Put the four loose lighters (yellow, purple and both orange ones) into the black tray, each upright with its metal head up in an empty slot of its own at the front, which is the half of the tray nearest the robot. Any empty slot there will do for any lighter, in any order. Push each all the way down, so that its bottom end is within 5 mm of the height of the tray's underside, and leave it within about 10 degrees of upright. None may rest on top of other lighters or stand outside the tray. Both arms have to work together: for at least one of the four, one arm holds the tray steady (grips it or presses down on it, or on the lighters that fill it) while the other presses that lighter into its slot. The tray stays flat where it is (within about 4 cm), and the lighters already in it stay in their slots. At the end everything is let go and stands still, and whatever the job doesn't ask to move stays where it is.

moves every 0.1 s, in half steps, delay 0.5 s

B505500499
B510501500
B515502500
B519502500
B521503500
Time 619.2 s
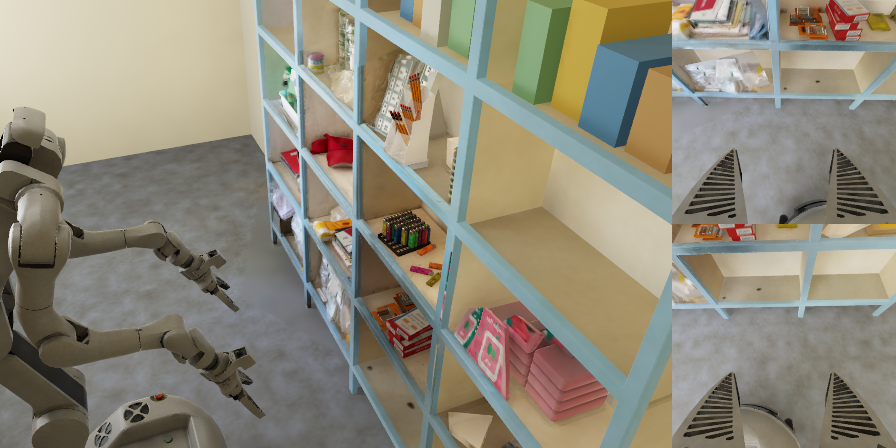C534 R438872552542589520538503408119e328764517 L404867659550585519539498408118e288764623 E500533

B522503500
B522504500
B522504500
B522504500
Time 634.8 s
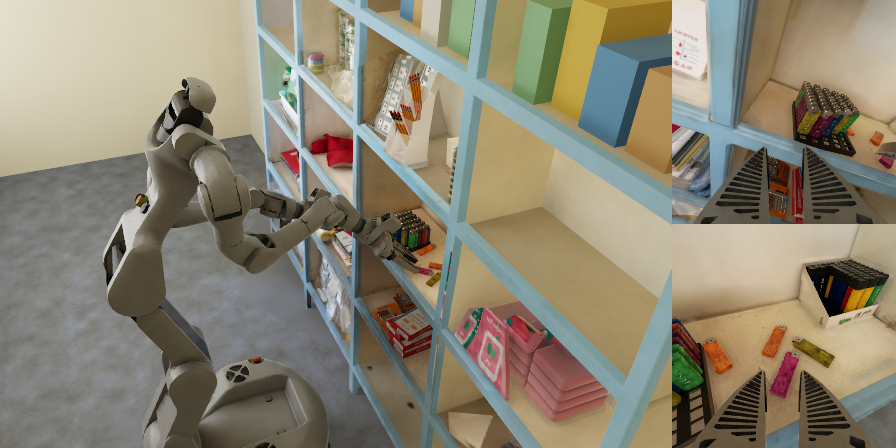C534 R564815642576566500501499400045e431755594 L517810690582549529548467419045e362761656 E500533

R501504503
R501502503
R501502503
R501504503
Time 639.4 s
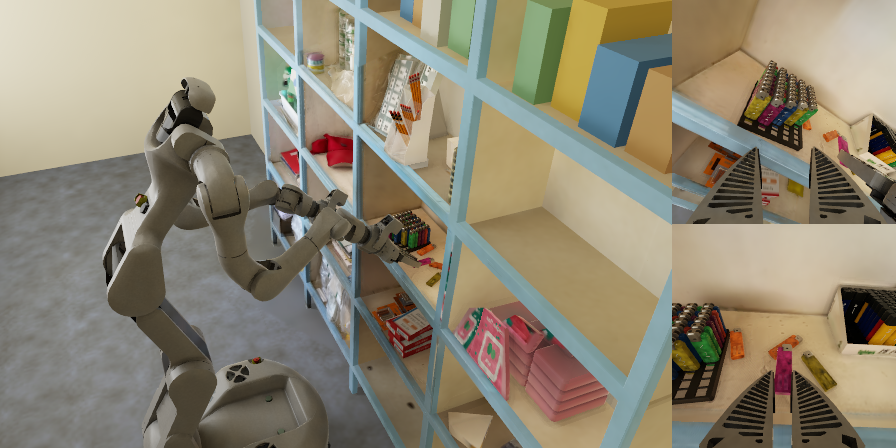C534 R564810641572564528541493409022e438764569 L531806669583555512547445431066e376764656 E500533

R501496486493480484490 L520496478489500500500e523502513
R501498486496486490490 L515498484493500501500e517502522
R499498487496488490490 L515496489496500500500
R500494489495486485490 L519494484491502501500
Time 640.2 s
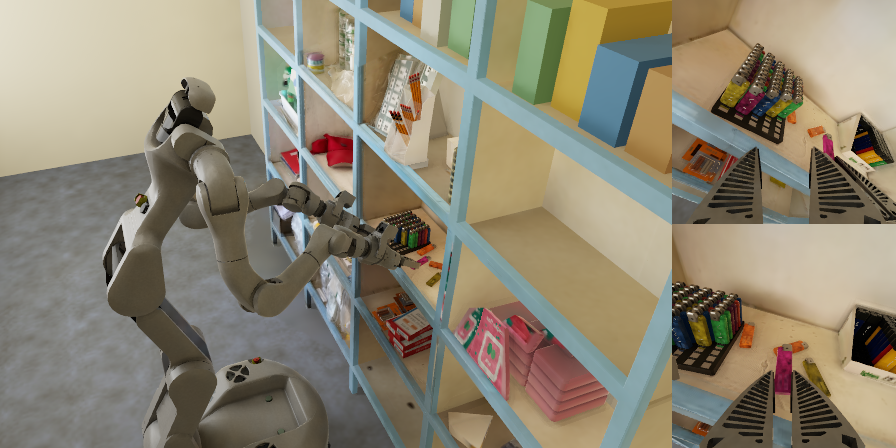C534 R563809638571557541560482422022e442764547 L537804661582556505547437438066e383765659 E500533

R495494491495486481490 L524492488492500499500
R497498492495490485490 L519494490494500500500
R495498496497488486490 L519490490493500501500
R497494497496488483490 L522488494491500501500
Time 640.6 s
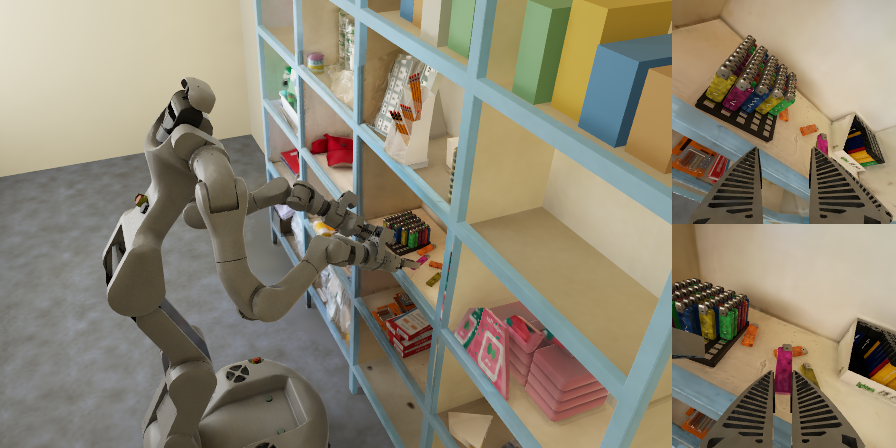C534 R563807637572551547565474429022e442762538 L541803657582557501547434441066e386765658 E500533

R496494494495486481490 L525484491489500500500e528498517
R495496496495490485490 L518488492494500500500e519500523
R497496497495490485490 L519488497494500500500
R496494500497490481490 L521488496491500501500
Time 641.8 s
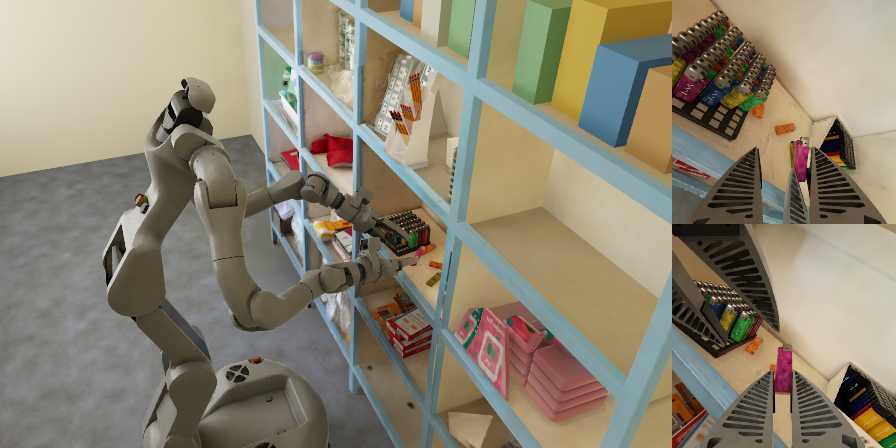C534 R561802636574529561565446446022e440756523 L552796650582556491546425453066e399764663 E500533

R494486509499494487490 L505496498e509498516
R493486508499494487490 L508496497e507498520
R493488508499496487490 L507498503
R494488509499496487490 L506498502
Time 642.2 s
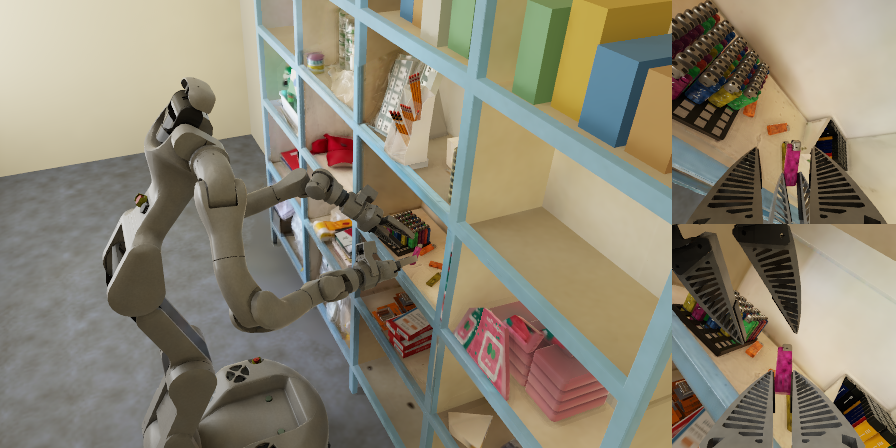C534 R560801636574522564562439450022e440756522 L555794649582556488546423457066e402764665 E500533

R494490509500496489490 L504498500
R496492509499496491490 L505498498
R494492509499496491490 L503500497
R495490507500496489490
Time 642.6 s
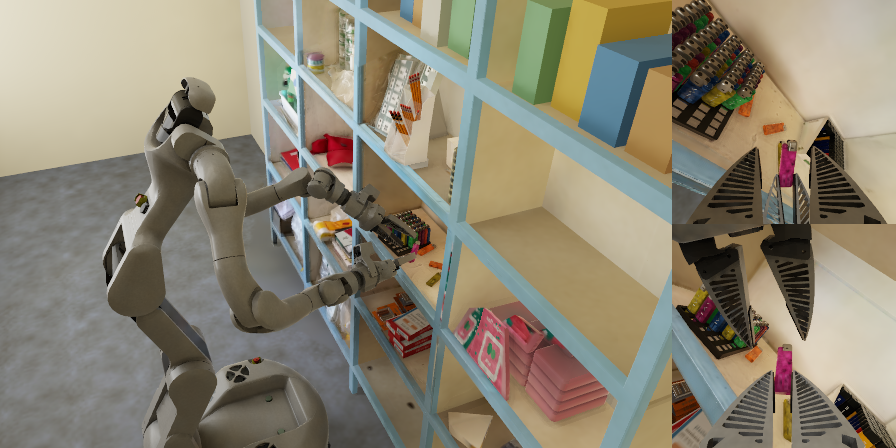C534 R559799637573518566559434453022e440756522 L557793648582556488546422457066e404763667 E500533

R495492507500496489490 Le501500513
R497492507499496491490 Le502500516
R497492507499496491490 L501502507
R497492507501496492490
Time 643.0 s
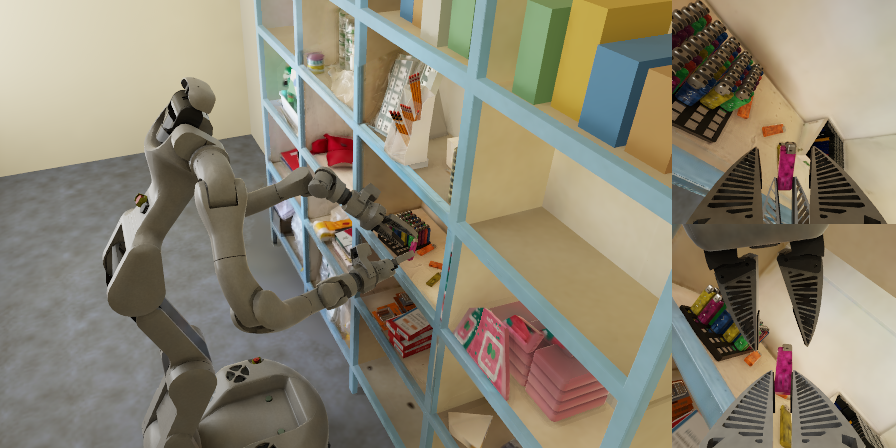C534 R558798638573513567555430454022e440756522 L557792649582556488547423457066e405763667 E500533

R497494507501496492490
R497494507501496492490
R495494507499496493490
R498494506500498494490
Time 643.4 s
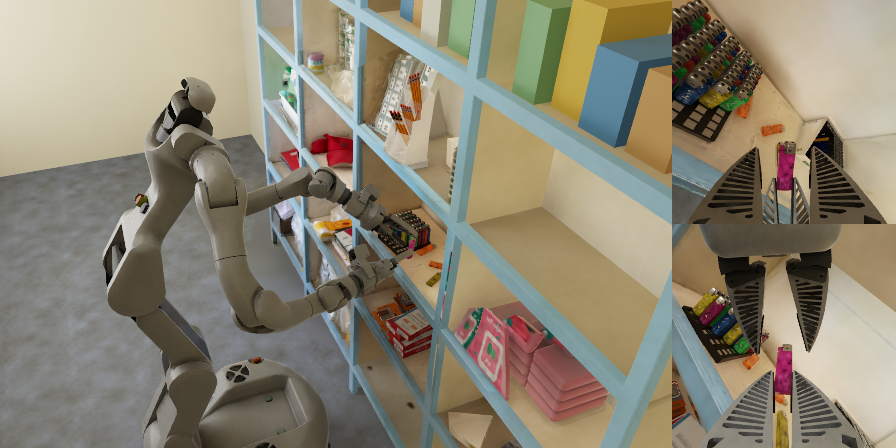C534 R557797639572508569551426456022e441756523 L558792648582556488546422457066e405763669 E500533

R498494506
R495494507
R495494507
R496496505
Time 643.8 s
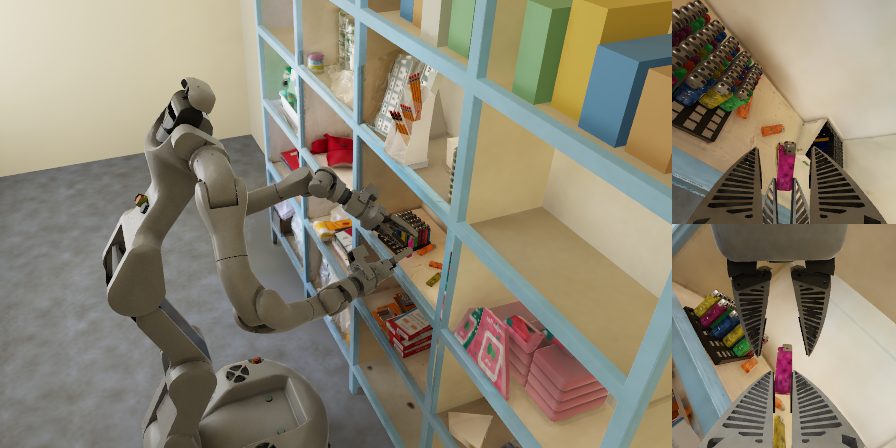C534 R556796640571505571548424457022e442756524 L558792648582556488546422457066e405763669 E500533

R497498503
R496498505
R497500503
hold
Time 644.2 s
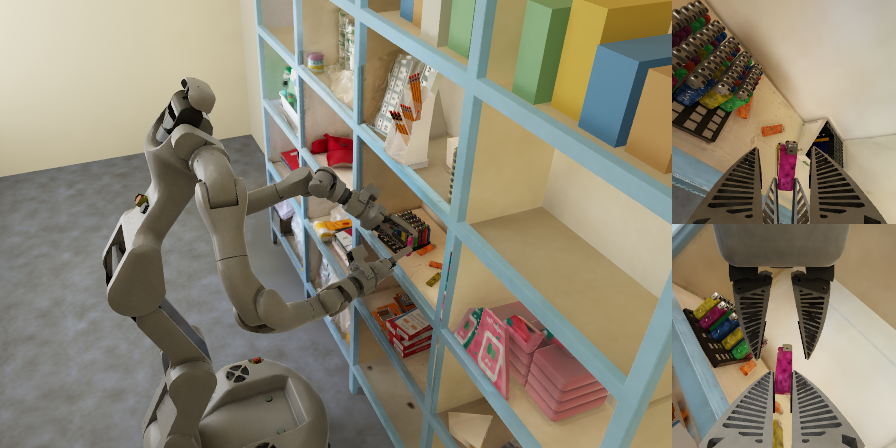C534 R556795640570503571547423457022e442757524 L558792648582556488546422457066e405763669 E500533

hold
hold
hold
hold
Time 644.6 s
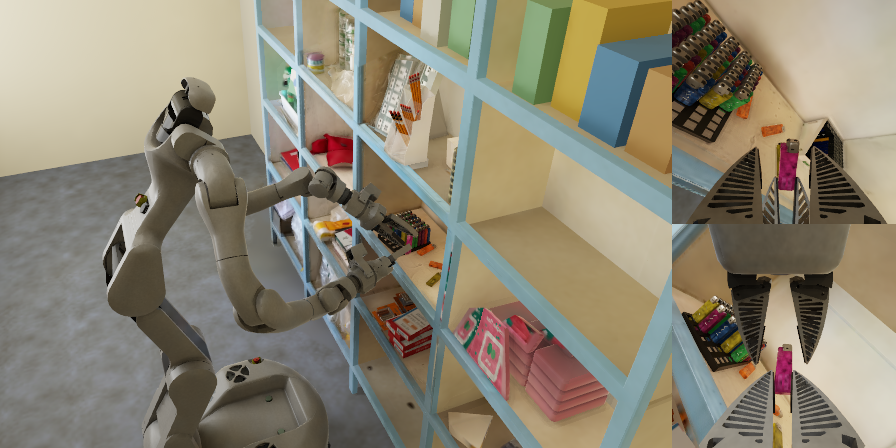C534 R555794641570502571547423456022e442757524 L558792648582556488546422457066e405763669 E500533

hold
L498496499506504500492
L498492499513508501492
L500492500511506500469
L501494503504502500475
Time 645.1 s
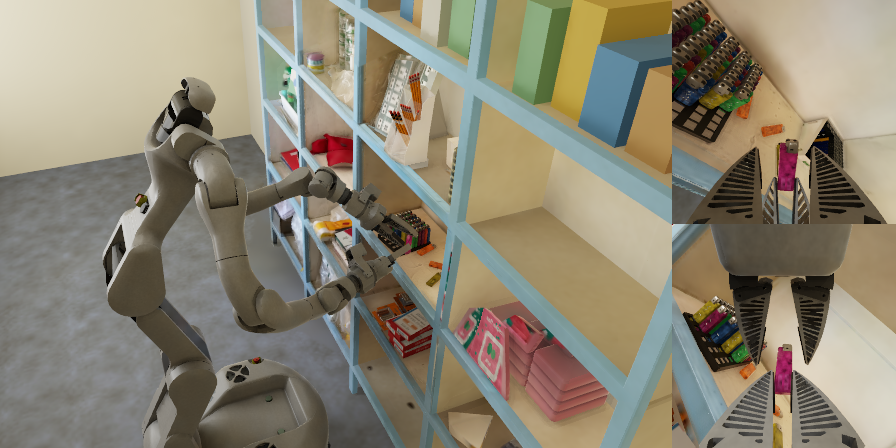C534 R555794641570503571547423457022e441757524 L558792648582556488546422457066e405763670 E500533

L501498503503502499489
hold
hold
hold
hold
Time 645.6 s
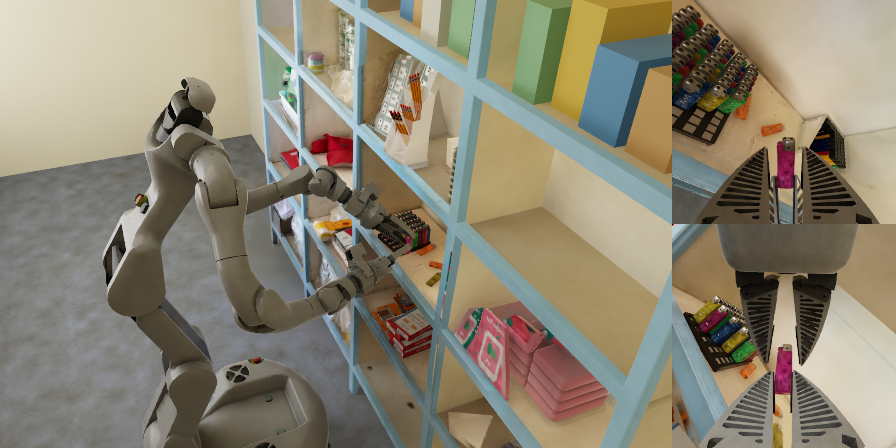C534 R555794641570503571547423457022e441757524 L557791648581557488545425452043e406763671 E500533

L501500503500500500482
L501500503500500500482
L501500503500500500490
L501500503500498500491
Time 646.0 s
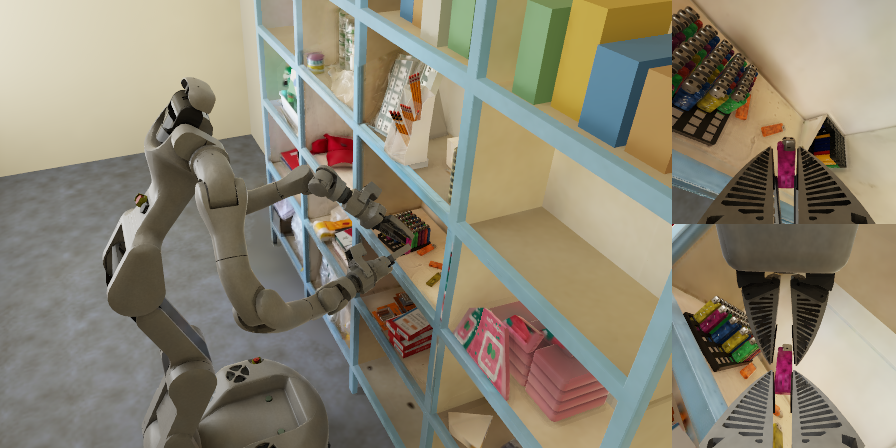C534 R555794641570503571547423457022e441756524 L557791648581557488545425451030e406762671 E500533

L500502500500498500491
L500502500500500500491
hold
hold
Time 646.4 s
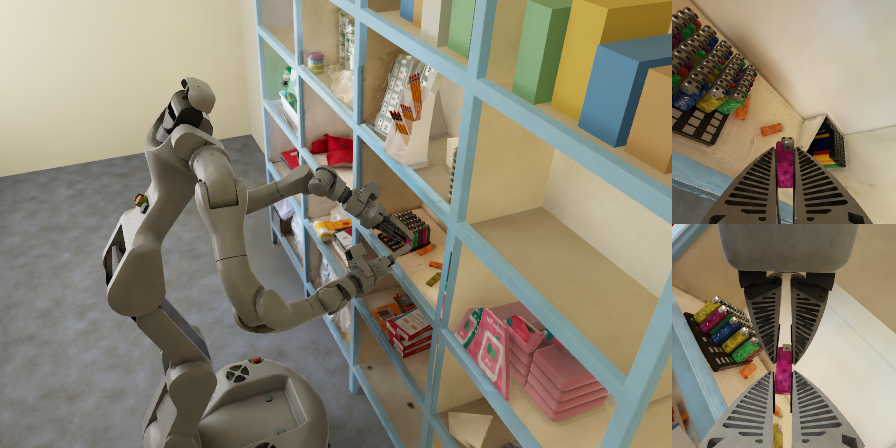C534 R555794641570503571547423457022e441756524 L557791648582557488545425451022e406762671 E500533

R500502500500500500517
R500502500500500500517
R501502498500500500513
hold
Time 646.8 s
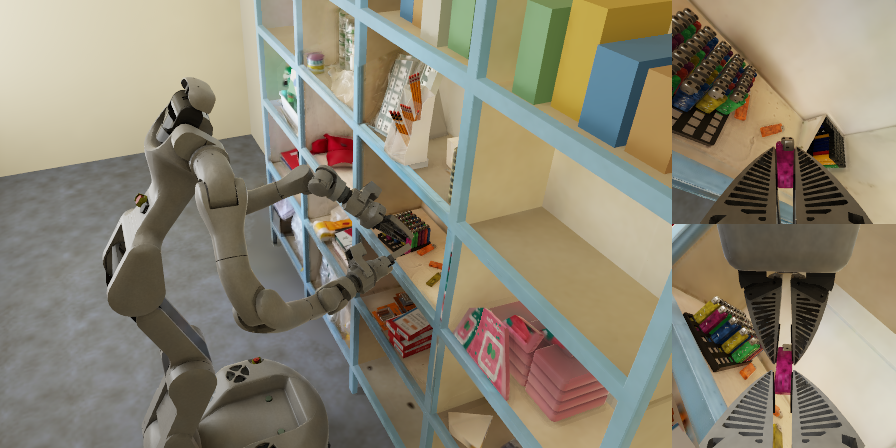C534 R555794641570502571547423457022e441756524 L557791648582557488545425451022e406763671 E500533

hold
hold
hold
R492500493 L501498507
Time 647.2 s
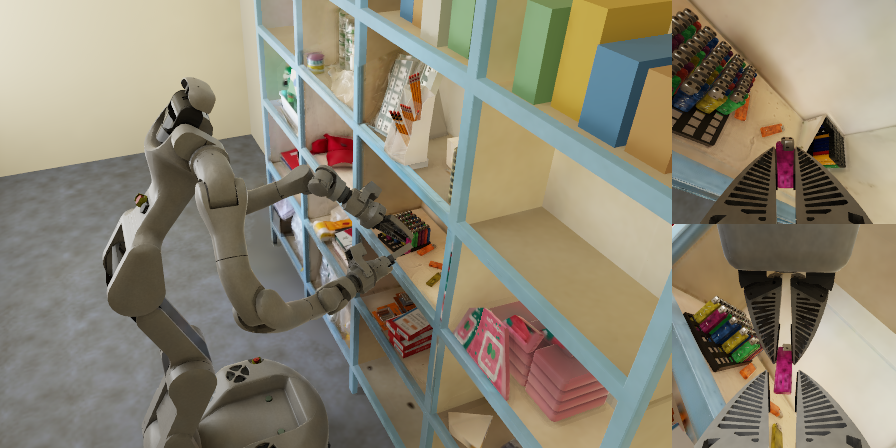C534 R555794641570503571547423457035e441756524 L557791648582557488545425451022e406763671 E500533

R484500485 L504494512
R484498485 L504494510
R484498485 L496496509504500500490
R481498482 L487496512509498499490
R478500478 L481498516512498498490
R478500478 L481500516512498498490
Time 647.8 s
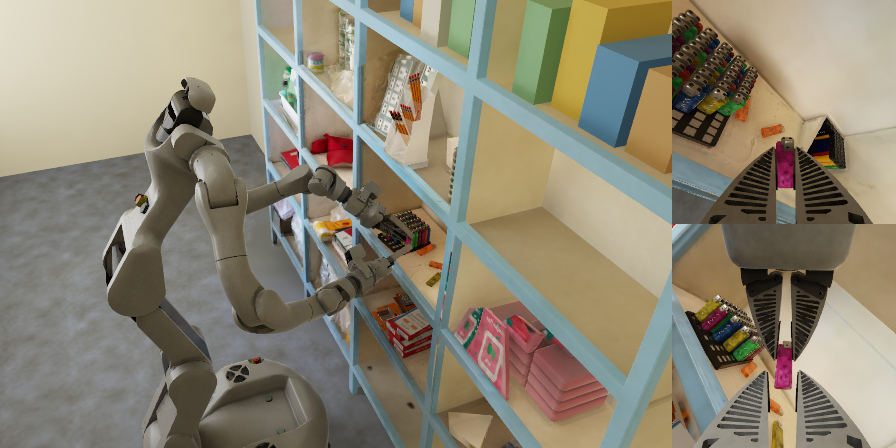C534 R554794640570503571547423457037e441756523 L557791649582556488545425451022e406763672 E500533

R485498483 L486502514509498499490e484506485
R498500495503506508500 L486502514510498497490e481506482
R509502504506512513500 L481502514512498498490
R515506506507516516500 L477502519514496497490
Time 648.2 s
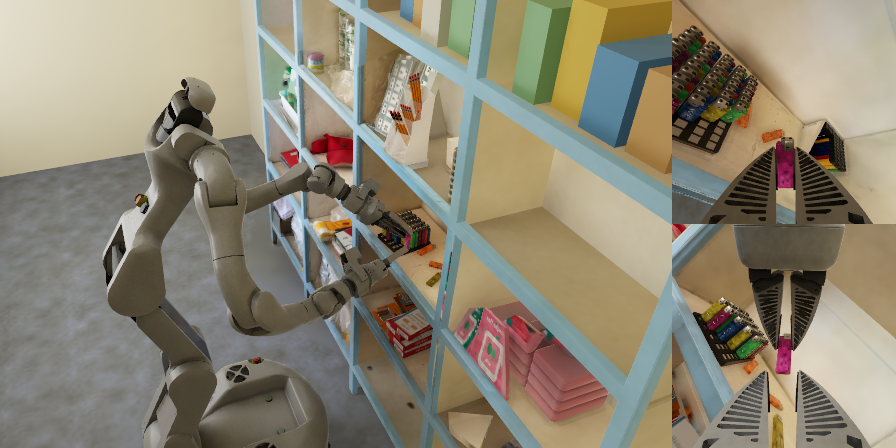C534 R550794637570503571546423457037e439755520 L556789651582556491544426449022e405763672 E500533

R511506504506512511500 L483504515510498497490
R514506508508512512508 L483504517510498497490
R520506510509514516508 L481504520512498498490e476504484
R523504513509516516505 L480504522514496497490e474506479
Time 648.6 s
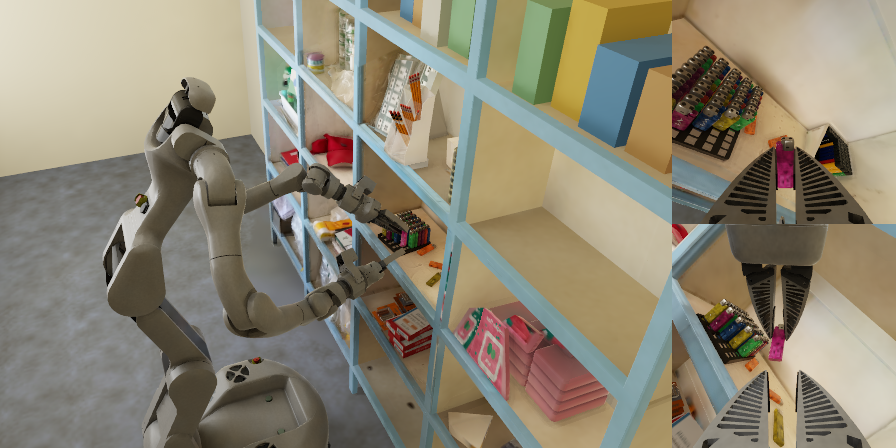C534 R548794634572504569547424455037e436753517 L553788655584555496544429445022e401764671 E500533

R517502511506512511500 L485506511509498499490
R518500514508512512500 L485506511509498499490
R523500513509514514500 L484504519514498497490
R525500514509516516500 L480504522515496495490
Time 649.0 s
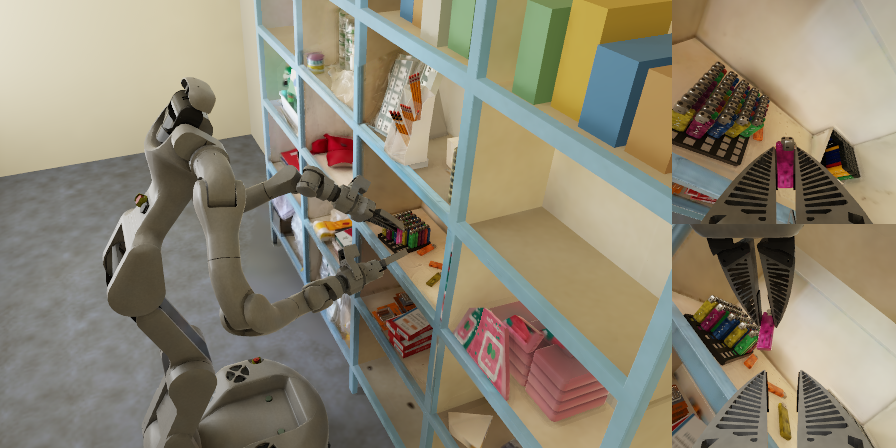C534 R551795635577507563549431448041e434756521 L550788659585553502543433440022e396764671 E500533

R517500511506512511500 L485506516510498497490e477502487
R518500514506512511500 L485506516509498499490e478502485
R523504513509514514500 L483506517512498498490
R526500515511516515500 L480506522514496497490
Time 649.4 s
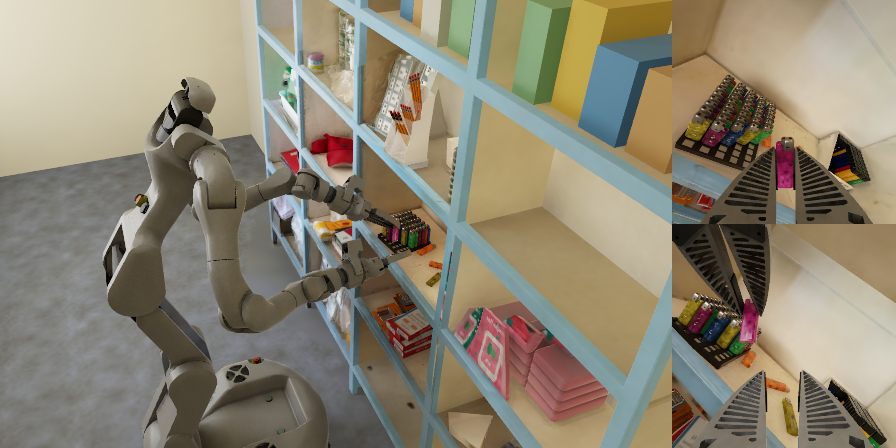C534 R554797637582512556550438440044e432759526 L547788663586551508543437436022e392765669 E500533

R520498510507512509500 L485508516510498497490
R519498512506512511500 L488508515510498497490
R523502511509514516500 L486506520514498497490
R526500515510516517500 L482508523516496498490
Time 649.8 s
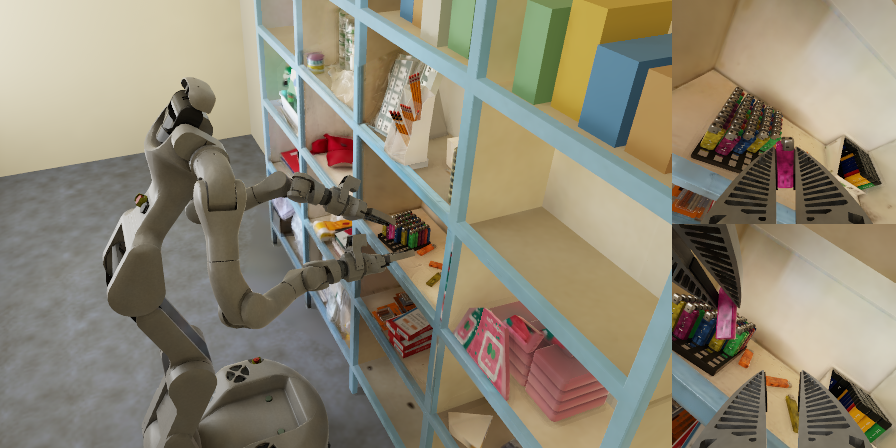C534 R557798639585517550550445433044e431761533 L544788667587548513543441432022e388765668 E500533

R517498511507512509500 L488508515509498499490e484500498
R517500511507512509500 L488508515509498499490
R522508511509514514500 L486510520512496496490
R525506514510516517500 L484510524515496495490
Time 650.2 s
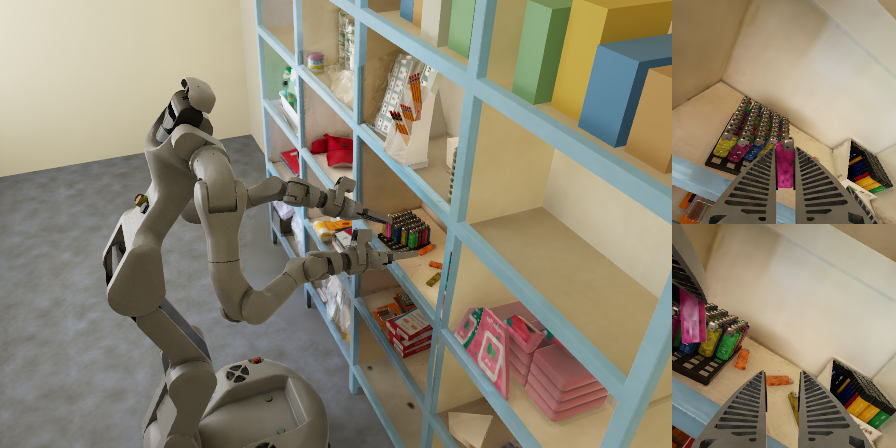C534 R560799641588522543548453426044e430764540 L541789671588544518543445428022e383765670 E500533

R525506514510518519500 L482516523516498498490
R526508515510518519500 L484516524516498498490
R526506517510516517500 L484518524516496498490
R524506516510516517500 L487520523516496498490
